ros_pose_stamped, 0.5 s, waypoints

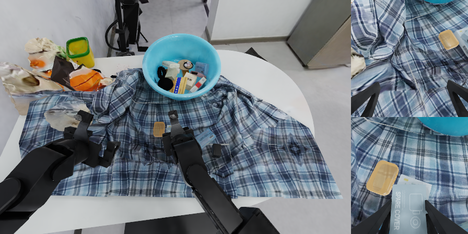R 450 27 37, 64 20 -74, 30 -95 0, 44. L 400 245 115, 63 -23 -74, -36 -93 0, 100. Base. Camera 219 24 569, 50 0 -87, 0 -100 0
right_pose: {position: {x: 0.4503, y: 0.0268, z: 0.0368}, orientation: {x: -0.922, y: -0.144, z: -0.356, w: 0.053}}
right_gripper: {position: 0.0442}
left_pose: {position: {x: 0.3997, y: 0.2449, z: 0.1152}, orientation: {x: 0.918, y: -0.170, z: 0.352, w: 0.062}}
left_gripper: {position: 0.0997}
base: {forward: 0.0000, left: 0.0000, turn_left: 0.000}

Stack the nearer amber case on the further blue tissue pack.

right_pose: {position: {x: 0.4497, y: 0.0269, z: 0.0346}, orientation: {x: -0.922, y: -0.145, z: -0.354, w: 0.053}}
right_gripper: {position: 0.0680}
left_pose: {position: {x: 0.3995, y: 0.2448, z: 0.1150}, orientation: {x: 0.919, y: -0.170, z: 0.352, w: 0.062}}
left_gripper: {position: 0.0996}
